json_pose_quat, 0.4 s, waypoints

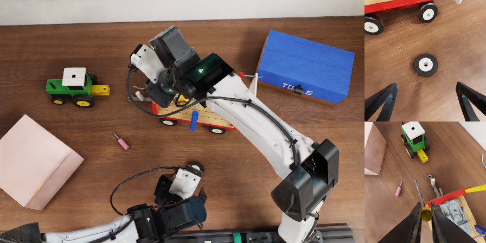R 378 89 233, 33 51 -79, 84 -55 0, 14. L 160 7 74, 63 -35 -70, -48 -88 0, 81. Camera 23 28 898, 36 -2 -93, -4 -100 0
{"right": {"position": [0.378, 0.089, 0.233], "rotation": [0.156, -0.832, -0.450, -0.283], "gripper": 0.014}, "left": {"position": [0.160, 0.007, 0.074], "rotation": [0.099, 0.892, -0.229, 0.378], "gripper": 0.081}}

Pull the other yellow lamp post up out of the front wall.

{"right": {"position": [0.380, 0.093, 0.244], "rotation": [0.163, -0.826, -0.449, -0.298], "gripper": 0.007}, "left": {"gripper": 0.080}}
